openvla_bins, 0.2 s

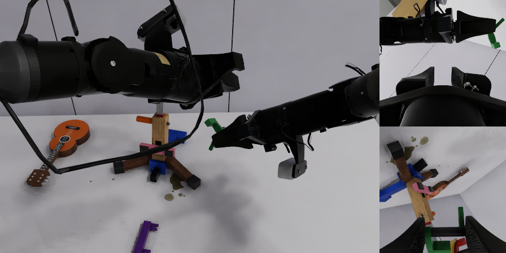R 61 23 701, -83 27 49, -49 6 -87, 38. L 51 -61 585, 70 2 72, -70 22 68, 25. Camera 618, 0 -78 -62

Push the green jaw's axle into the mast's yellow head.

128 128 128 128 128 128 0 115 130 156 125 108 94 65
